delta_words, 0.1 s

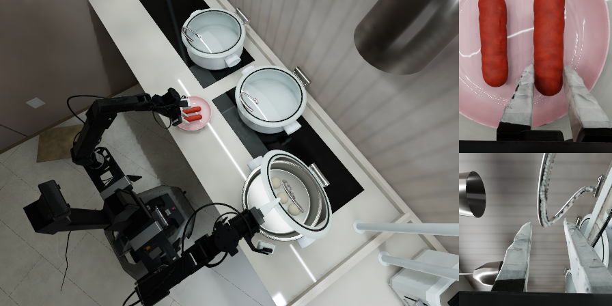R 131 624 55, 84 2 54, -2 100 -1, 35. L -212 969 487, 49 86 10, 23 -1 -97, 27. Camera 1009, 0 95 31, 100 0 0

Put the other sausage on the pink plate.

R right 11 down 1 cw 1 close 1 L down 6 away 3 tipaway 0 close 12
